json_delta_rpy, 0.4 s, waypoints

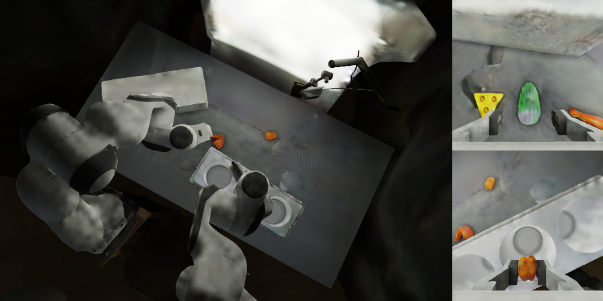R 311 -183 174, 0 0 -100, -50 -87 0, 21. L 388 116 52, 15 15 -98, 72 -69 0, 61. Camera 212 -154 1340, 16 9 -98, 48 -88 0

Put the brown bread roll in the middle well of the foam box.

{"right": {"position": {"x": 2.8, "y": 1.0, "z": -49.4}, "rotation": {"roll": -0.1, "pitch": 0.4, "yaw": -0.5}, "grip": 0.21}, "left": {"position": {"x": 1.9, "y": -2.5, "z": -37.1}, "rotation": {"roll": 0.1, "pitch": 0.4, "yaw": -0.1}, "grip": 0.79}}
